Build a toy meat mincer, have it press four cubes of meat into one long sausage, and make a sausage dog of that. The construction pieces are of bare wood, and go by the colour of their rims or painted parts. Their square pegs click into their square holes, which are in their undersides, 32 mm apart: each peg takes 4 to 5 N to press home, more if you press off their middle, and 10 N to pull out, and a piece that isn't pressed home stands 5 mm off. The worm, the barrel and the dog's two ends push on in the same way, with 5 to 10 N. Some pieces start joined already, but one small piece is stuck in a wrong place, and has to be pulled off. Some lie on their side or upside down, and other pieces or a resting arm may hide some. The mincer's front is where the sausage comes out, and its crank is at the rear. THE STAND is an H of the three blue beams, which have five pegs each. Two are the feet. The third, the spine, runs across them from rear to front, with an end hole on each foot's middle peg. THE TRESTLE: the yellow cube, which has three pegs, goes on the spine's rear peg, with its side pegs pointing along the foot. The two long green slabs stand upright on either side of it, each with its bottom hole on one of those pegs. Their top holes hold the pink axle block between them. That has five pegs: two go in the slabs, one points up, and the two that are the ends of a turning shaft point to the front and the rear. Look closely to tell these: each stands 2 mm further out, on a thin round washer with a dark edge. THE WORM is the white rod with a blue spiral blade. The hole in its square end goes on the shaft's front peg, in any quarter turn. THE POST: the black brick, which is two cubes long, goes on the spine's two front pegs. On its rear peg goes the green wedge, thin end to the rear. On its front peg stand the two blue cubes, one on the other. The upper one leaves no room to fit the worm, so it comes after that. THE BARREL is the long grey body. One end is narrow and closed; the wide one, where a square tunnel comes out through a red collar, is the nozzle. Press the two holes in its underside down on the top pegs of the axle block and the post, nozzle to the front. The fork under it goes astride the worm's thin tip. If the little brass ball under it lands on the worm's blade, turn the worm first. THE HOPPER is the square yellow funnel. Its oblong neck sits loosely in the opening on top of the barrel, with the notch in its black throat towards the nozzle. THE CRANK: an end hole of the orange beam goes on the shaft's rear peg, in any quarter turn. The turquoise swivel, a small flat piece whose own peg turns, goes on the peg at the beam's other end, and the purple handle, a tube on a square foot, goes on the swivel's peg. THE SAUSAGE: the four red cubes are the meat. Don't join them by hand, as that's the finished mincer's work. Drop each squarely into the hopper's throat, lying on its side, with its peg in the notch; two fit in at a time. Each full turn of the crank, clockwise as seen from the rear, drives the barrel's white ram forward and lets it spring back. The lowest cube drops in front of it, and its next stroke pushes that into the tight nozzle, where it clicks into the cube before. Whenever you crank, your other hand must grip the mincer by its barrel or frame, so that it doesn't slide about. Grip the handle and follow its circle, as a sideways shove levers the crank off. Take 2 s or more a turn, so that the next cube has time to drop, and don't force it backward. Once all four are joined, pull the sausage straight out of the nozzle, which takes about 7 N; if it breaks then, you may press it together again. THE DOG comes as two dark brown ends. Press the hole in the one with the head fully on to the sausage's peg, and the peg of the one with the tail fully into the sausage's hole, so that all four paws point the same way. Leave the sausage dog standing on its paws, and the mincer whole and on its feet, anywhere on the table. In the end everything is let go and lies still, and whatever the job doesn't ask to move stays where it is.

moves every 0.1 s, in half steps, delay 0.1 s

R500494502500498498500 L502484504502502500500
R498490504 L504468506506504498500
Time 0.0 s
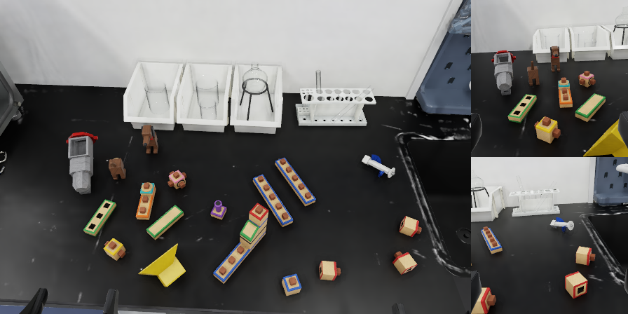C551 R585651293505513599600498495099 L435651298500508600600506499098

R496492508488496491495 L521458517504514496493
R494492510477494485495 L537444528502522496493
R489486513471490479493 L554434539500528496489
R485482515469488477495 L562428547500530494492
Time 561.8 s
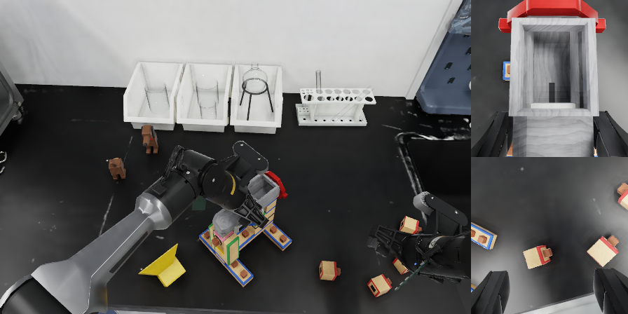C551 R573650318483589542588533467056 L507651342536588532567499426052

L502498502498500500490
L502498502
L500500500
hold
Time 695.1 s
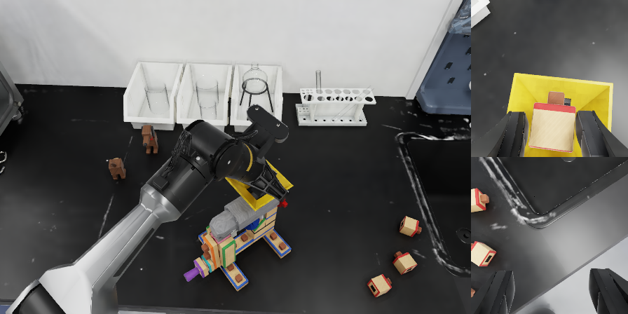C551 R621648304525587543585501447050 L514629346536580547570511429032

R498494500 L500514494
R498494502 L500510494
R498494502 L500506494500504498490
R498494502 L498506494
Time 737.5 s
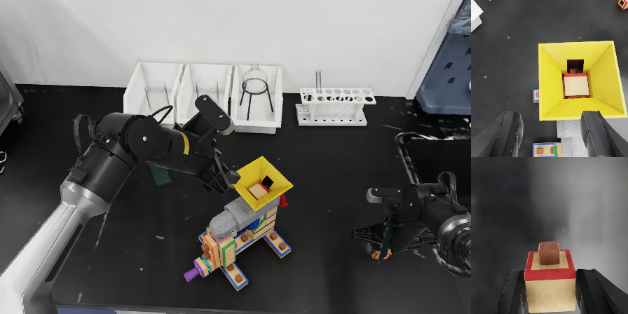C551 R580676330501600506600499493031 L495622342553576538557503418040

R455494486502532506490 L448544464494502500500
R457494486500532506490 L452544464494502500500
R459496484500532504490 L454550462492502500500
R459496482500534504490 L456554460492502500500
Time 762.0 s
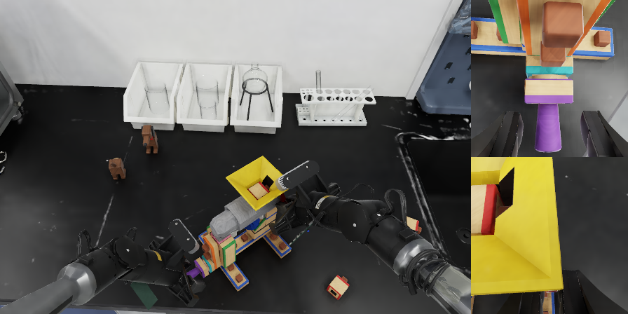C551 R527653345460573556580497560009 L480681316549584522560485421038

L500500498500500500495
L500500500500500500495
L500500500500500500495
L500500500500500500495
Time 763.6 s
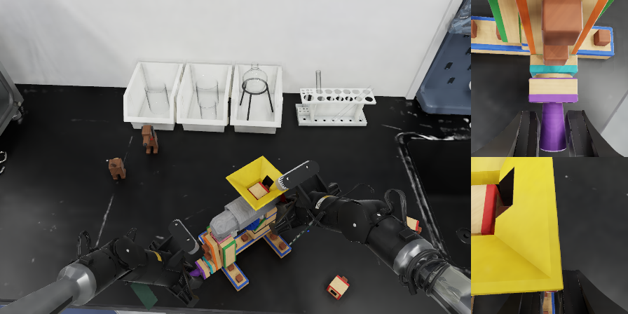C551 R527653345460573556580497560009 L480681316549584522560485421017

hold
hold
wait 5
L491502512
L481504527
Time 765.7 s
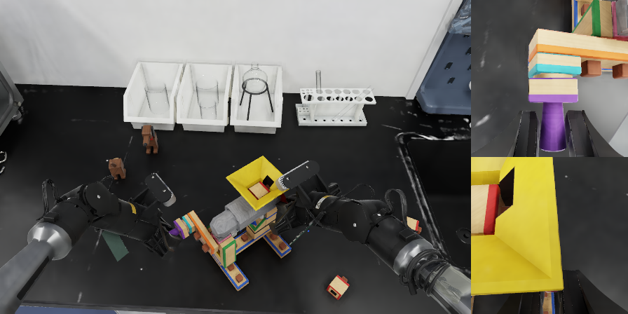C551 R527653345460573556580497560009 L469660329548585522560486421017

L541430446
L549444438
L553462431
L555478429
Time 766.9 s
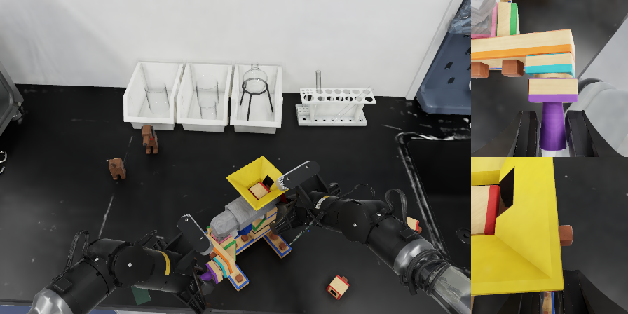C551 R527653345460573556580497560009 L488662305548585522560487421017

L502572496
L496578504
L485576517
L477568525
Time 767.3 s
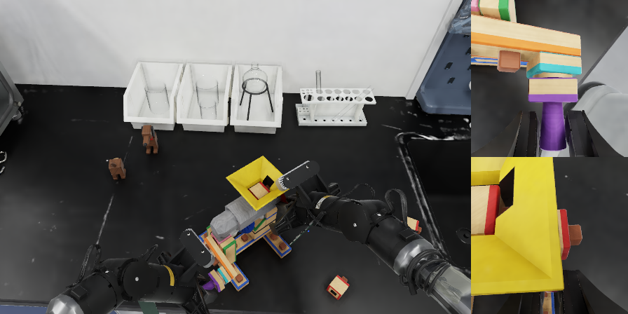C551 R527653345460573556580497560009 L488673306549584523561486422017

L481548519
L479534521
L479526521
L477524523
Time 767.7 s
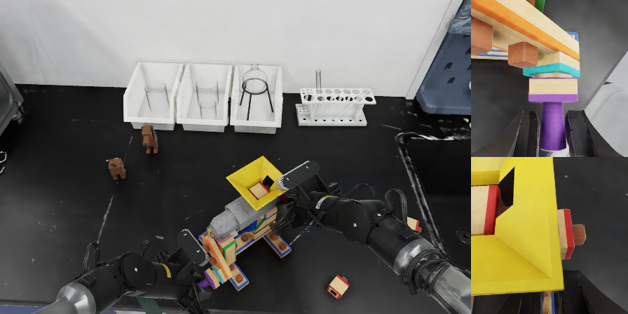C551 R527653345460573556580497560009 L484679310549584523560486421017

L481520521
L489512513
L490508510
L488506511
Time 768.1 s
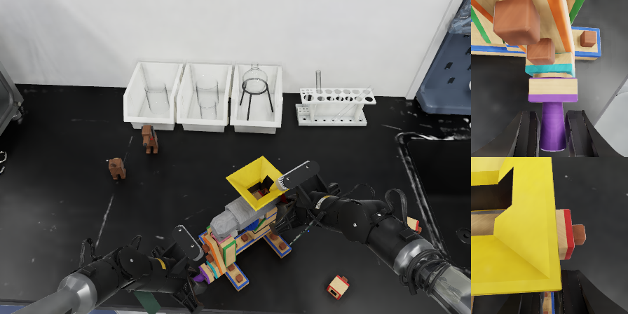C551 R527653345460573556580497560009 L482681313549584523560487421017

L489506513
L489504513
L490502510
L492502508
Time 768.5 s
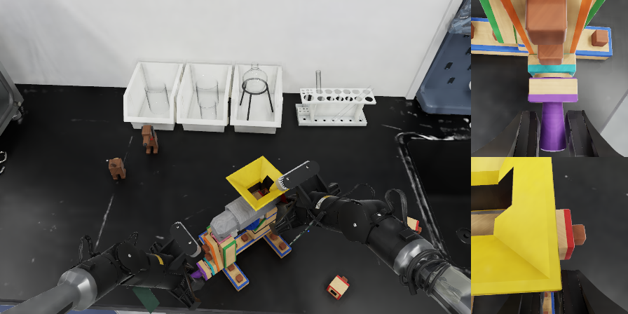C551 R527653345460573556580497560009 L480682316549584524560487421017

L494502504
L496502502
hold
hold
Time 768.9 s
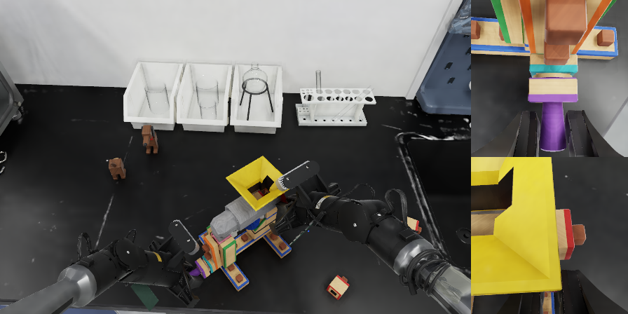C551 R527653345460573556580497560009 L480682316549584523560487421017

hold
L489500513
L479500525
L468490542
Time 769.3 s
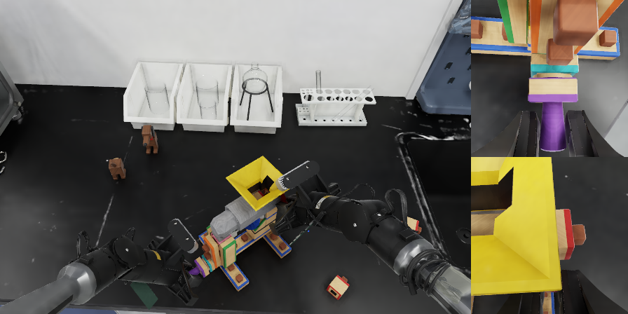C551 R527653345460573556580497560009 L478682318549584522560485422017

L460482550
L460464552
L462452550
L470438539
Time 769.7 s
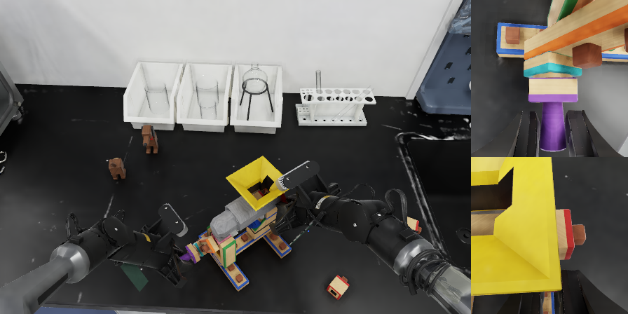C551 R527653345460573556580497560009 L472678326550584521559485420017

L476426533
L487418521
L494410510
L504406496506498498500
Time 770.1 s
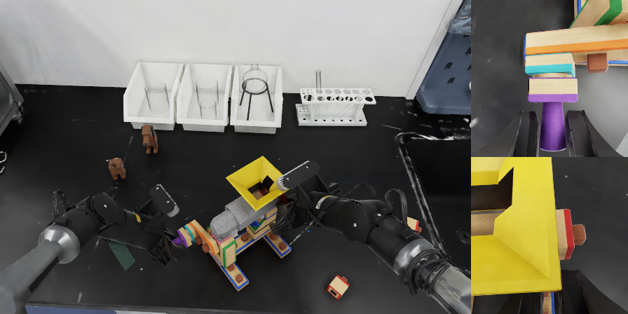C551 R527653345460573556580497560009 L469669330549585519559484421017

L513404485506498498500
L527412469
L534418458
L543432446
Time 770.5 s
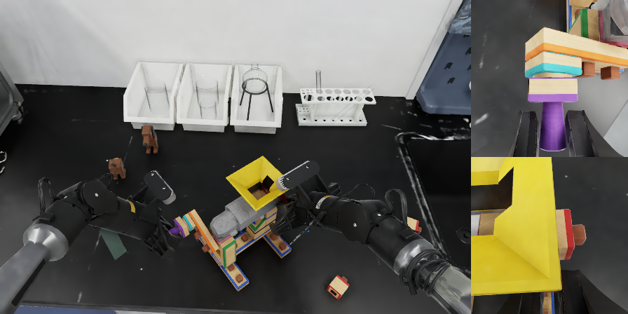C551 R527653345460573556580497560009 L470657328547585522561486422017

L551442436
L557462429
L559478427
L557500427
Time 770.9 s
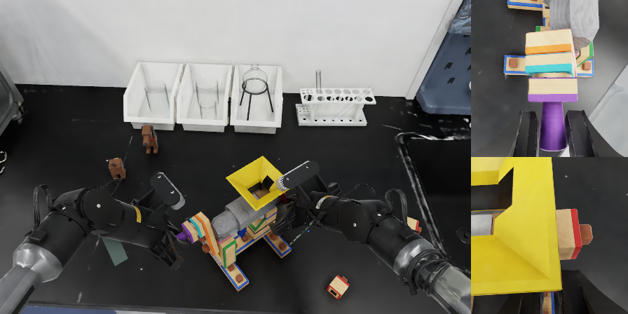C551 R527653345460573556580497560009 L478650318548585522560487421017

L553516431
L545532442
L540542450
L530552461
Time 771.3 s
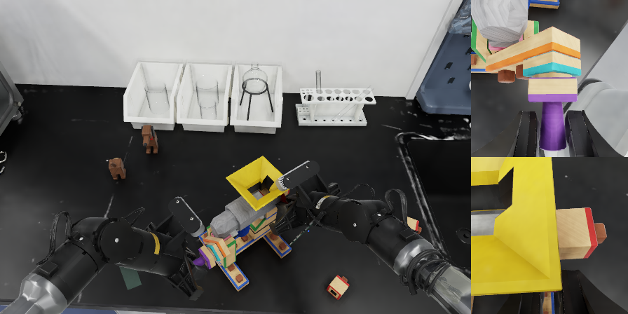C551 R527653345460573556580497560009 L486655308548585520559485421017

L525560469
L517566479
L511570485
L502574498
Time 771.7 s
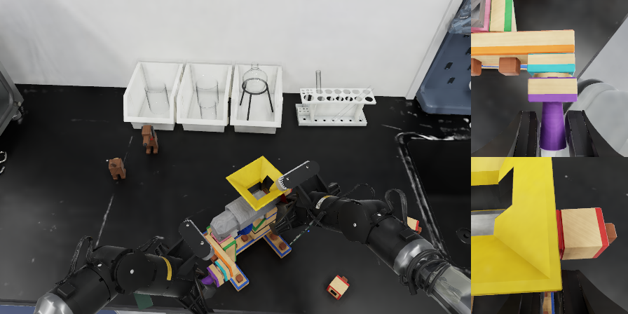C551 R527653345460573556580497561009 L488665304549584523560486421017

L494580508
L483574521
L475566527
L479546521
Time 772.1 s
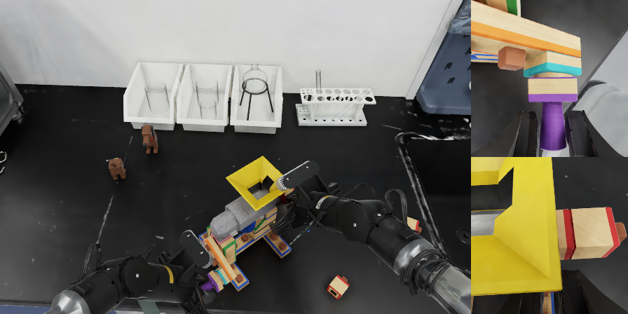C551 R527653345460573556580497561009 L486676307550584522560485421017

L479532523
L479524523
L479522523
L481518521
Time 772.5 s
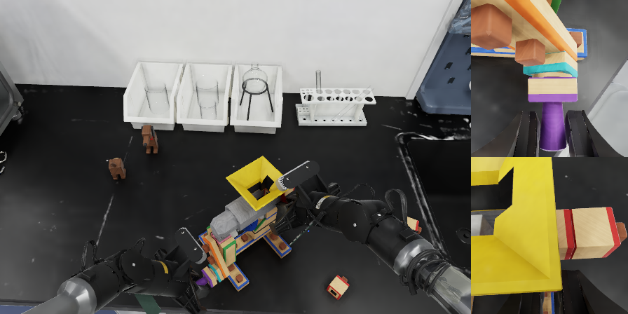C551 R527653345460573556580497561009 L483680312549584523560486421017

L489510515
L491506512
L490504510
L490504510
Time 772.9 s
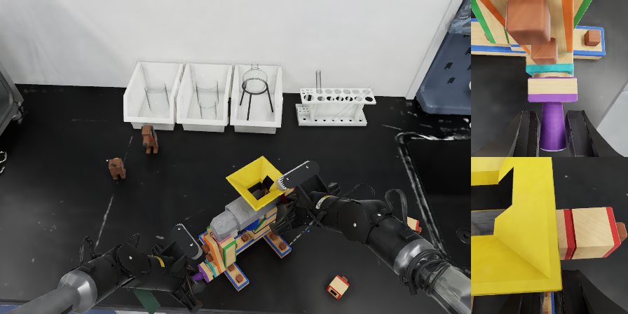C551 R527653345460573556580497561009 L481681314549584523560487421017

L491502512
L491502512
L490502510
L494500506
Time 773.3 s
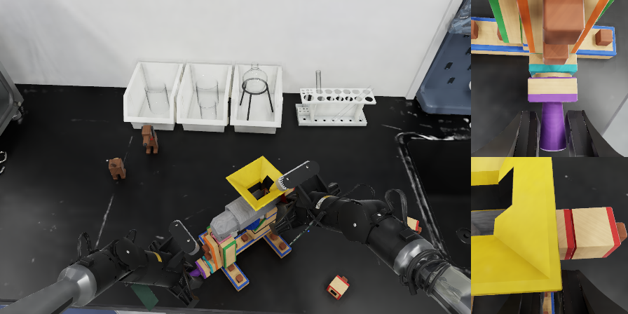C551 R527653345460573556580497561009 L479682317549584523559487421017

hold
hold
hold
R500500498498500500526 L500500500498500500523
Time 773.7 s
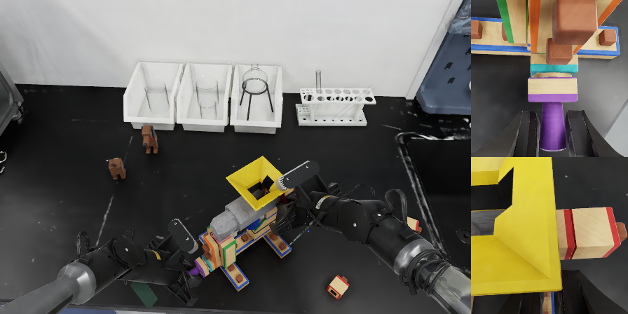C551 R527653345460573556580497561009 L479682317549584522559486421017

R500500498498500500526 L500500502500500500523
R500500496498500500518 L502498502500500500513
R500500494 L502496504
R500500492496500500500 L500492506
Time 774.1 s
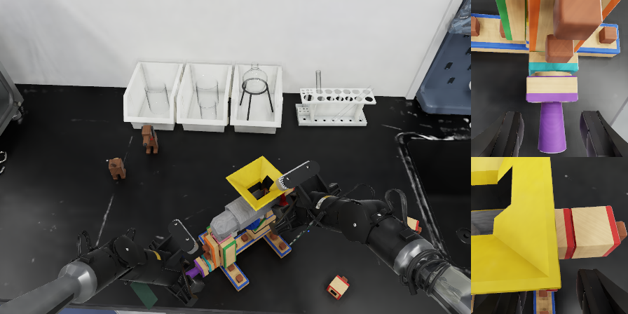C551 R527653345460573556580498560033 L479683316549584521559485421039

R501498488 L498488506
R509486478 L492474504504498498500
R515472469 L486460501
R530468457496496496500 L478440495506498498500
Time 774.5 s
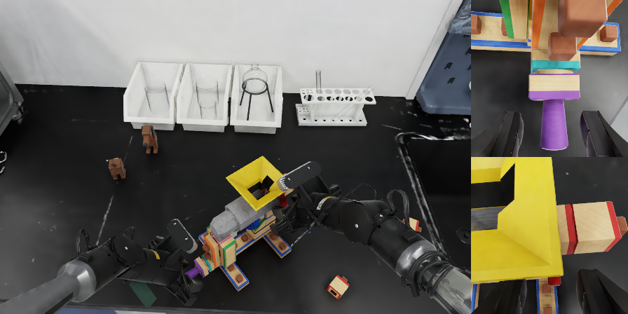C551 R528651343460573555580499560033 L478681316549585521559485421040

R544472450494496492500 L474426491508500498500
R560494451491494484506 L481420489514502497500
R570516453491492476506 L493420484518504497500
R568528459491490474500 L501428486518504497500
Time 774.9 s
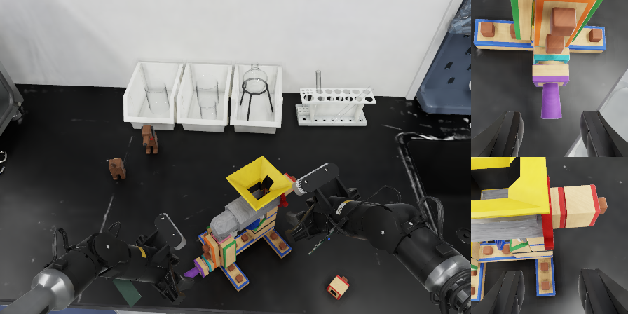C551 R536647336462576552580498561038 L475671314551583524558488419040

R570538467489488473507 L509426486524506495500
R575544474487488471507 L517422483528508493500
R577550476484486469500 L525420481532510492500
R579554482481486469507 L531418479532512492506
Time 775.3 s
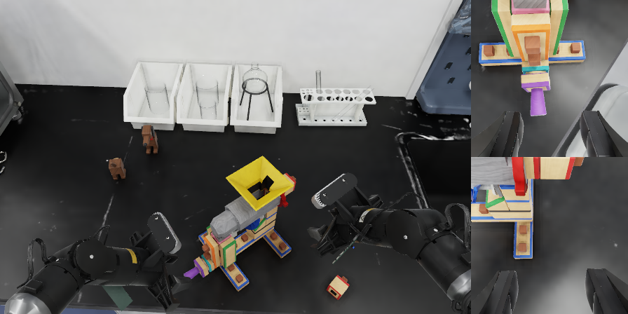C551 R548651332471583547576490565045 L476660310554578531553497415040

R579556486476484467507 L533416476534512490506
R576556488475484469500 L533418478532512490500
R576558492473484471507 L535420480527510489500
R578556496473482473507 L537424482525510489500
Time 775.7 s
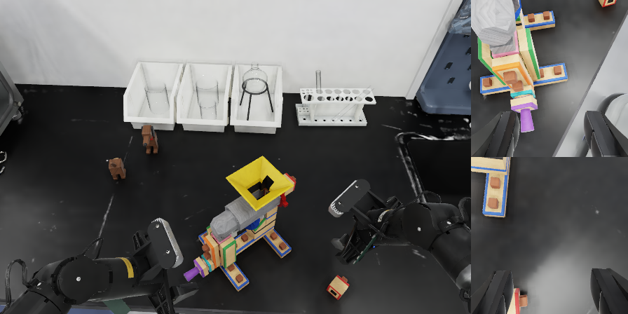C551 R561657331482591538569485570055 L481649305560571536544508411045

R578554496471482475500 L537426484523508489500
R578552494469482477500 L536440490516502491507
R580552494467482478500 L532452498510496494507
R580550492467482480500 L528460505506490494500
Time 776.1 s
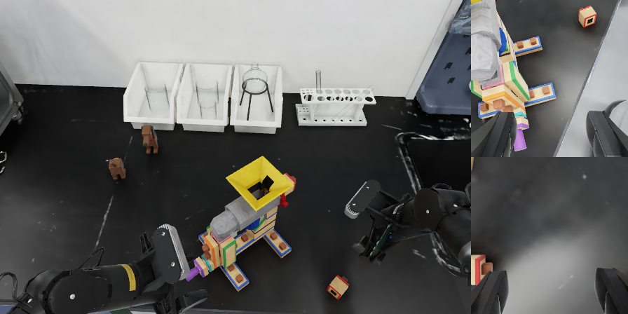C551 R574664334490596526562485577058 L487642300563568536539512409051

R557540487471486485500 L521466511506490494500
R549534488473486489500 L517470517506488492500
R545530488476488491500 L517476523506486492500
R545528488476488491500 L519480525504486494500
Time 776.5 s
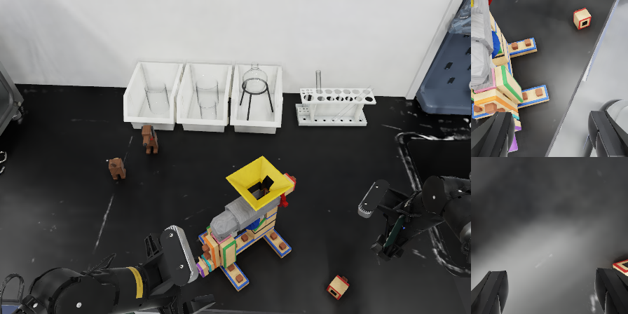C551 R583668336495598518557488581058 L489641298562570536541510409051

R539526484476490493500 L517480527506486494500
R531524482478490495500 L515480527506488494500
R525522481480492495500 L515480527508490494500
R517518479482492497500 L515480527508490494500
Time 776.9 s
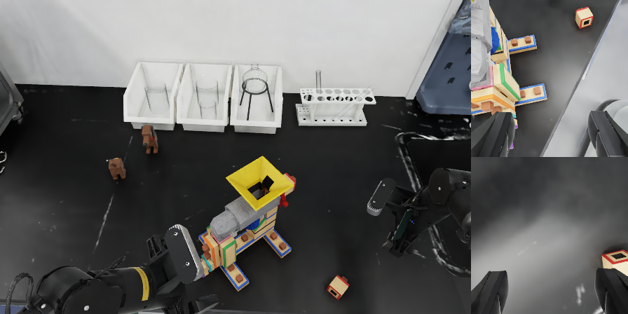C551 R589670337497599514555490583058 L490641299560572536544508411051

R515516477482492497500 L515480525510492494500
R515516477482492497500 L515480527510492492500
R517516479482494497500 L515478527510492492500
R517516479482494497500 L515478527510490492500
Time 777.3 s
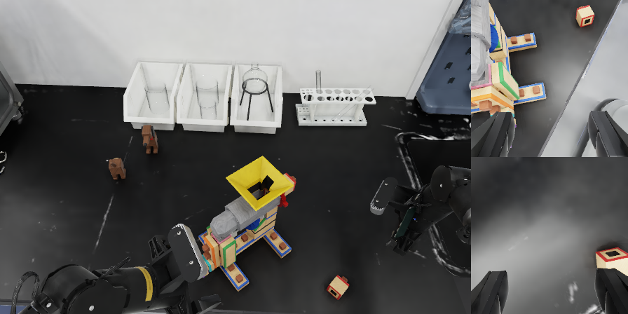C551 R591671339498599513553490584058 L490642299559573536545507411051

R513514477482494499500 L515478525510492492500
R507512474482494499500 L513478527512492491500
R503510472484494499500 L513476527512494493500
R501510472484496499500 L511476525512494491500
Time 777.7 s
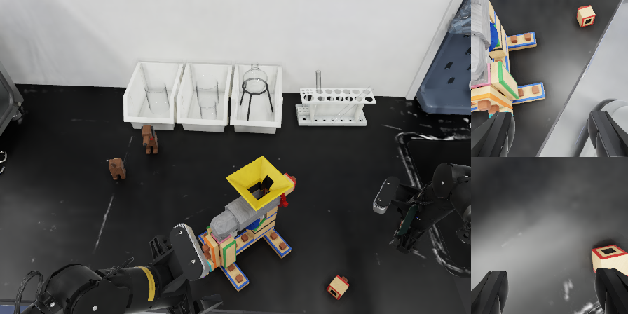C551 R592671339499599511553491584058 L491642299558573536546506412051

R501510472484496499500 L511476525512494491500
R501510472486496499500 L511478523512494491500
R501510472486496499500 L511478523512494491500
R501510472484496501500 L511478525512494491500
R501510472484496501500 L511478523512494491500
R501510472484496499500 L511476523512494491500
R499510472486496499500 L511476523512494491500
R499510472486496501500 L511478523512496493500
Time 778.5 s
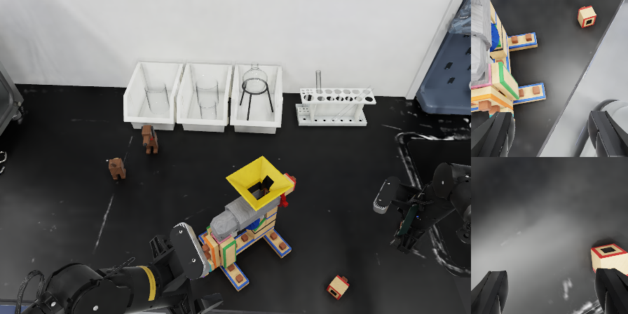C551 R593671339499599511553491584058 L491642299558573536547506412051

R499510472484496501500 L511478525512496493500
R499510470484496501500 L511476523512496493500
R499510470484496501500 L511478523512496493500
R499510472486496501500 L511478523512496493500
R499510472486496501500 L511478523512496493500
R499510472484496501500 L509478524512496493500
R499510470484496501500 L509478524512496493500
R499510470484496501500 L511478523512496493500
R499510472484496501500 L511478523512496493500
R499510472486496501500 L509478524512496493500
R499510472486496501500 L509478524512496493500
R499510472486496499500 L509478524512496493500
R499510470484496501500 L509478524512496493500
R499510470484496501500 L509478524512496493500
R499510470484496501500 L509482520512496493500
R499510472484496501500 L507486514508496496500
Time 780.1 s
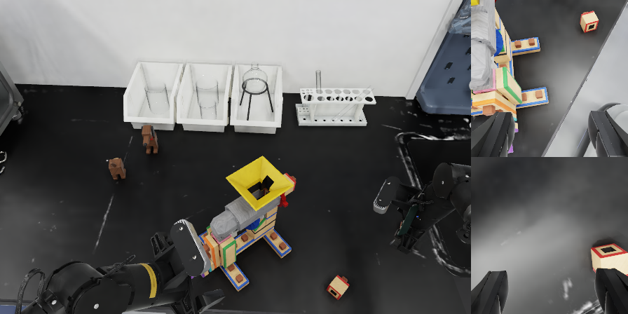C551 R593671339499599511553491584058 L492640301559571539548508413051

R499510472486496501500 L504492508
R499510472486496501500 L502496504
R499510472486496499500 L502496504
R499510470484496501500 L502496504
